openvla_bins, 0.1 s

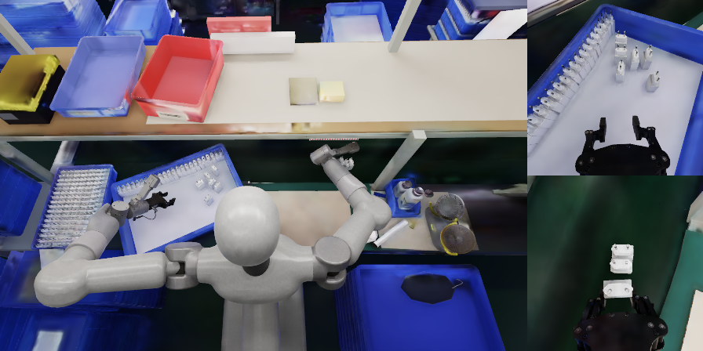R 384 -61 1440, 52 11 85, 37 87 -34, 36. L -430 100 1269, 43 -18 88, 81 50 -29, 42. Camera 1313, -2 -46 -89

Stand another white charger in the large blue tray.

128 127 127 129 128 128 0 128 128 128 128 128 128 152
